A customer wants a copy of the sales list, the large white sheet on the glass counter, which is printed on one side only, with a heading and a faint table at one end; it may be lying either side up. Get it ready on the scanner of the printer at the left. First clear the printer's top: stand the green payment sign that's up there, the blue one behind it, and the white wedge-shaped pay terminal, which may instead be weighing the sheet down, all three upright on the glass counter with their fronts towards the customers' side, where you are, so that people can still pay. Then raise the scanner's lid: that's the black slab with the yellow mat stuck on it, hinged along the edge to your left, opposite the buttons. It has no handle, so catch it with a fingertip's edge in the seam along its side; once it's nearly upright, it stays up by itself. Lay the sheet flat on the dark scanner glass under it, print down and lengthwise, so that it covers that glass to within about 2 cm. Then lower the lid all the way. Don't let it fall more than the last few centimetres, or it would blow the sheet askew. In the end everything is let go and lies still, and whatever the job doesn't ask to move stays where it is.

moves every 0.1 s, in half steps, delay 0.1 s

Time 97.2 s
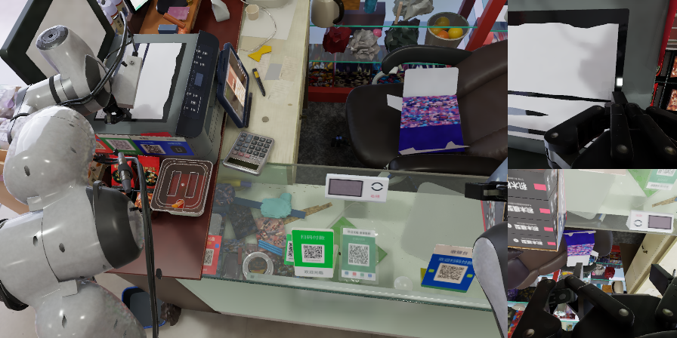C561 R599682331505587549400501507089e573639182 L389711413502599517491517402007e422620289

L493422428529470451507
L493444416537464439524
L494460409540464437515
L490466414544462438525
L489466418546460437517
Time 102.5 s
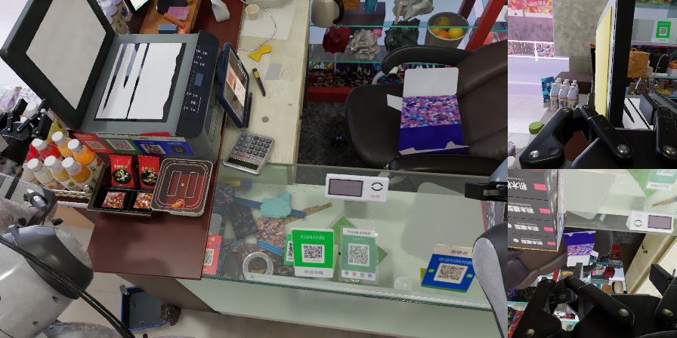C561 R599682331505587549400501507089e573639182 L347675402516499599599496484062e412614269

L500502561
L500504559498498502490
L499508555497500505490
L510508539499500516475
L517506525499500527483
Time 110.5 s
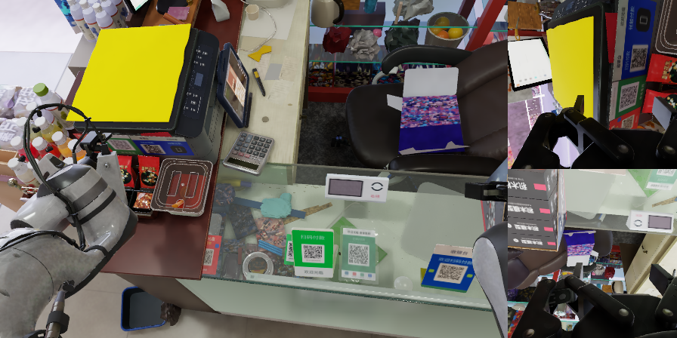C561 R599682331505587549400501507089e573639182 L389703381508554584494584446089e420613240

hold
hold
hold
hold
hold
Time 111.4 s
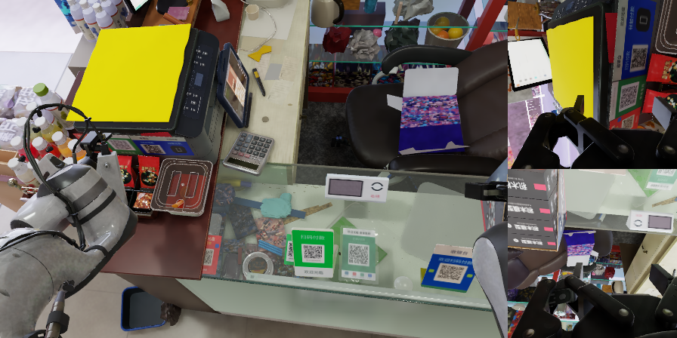C561 R599682331505587549400501507089e573639182 L389703381508554584494584446089e420613240

done
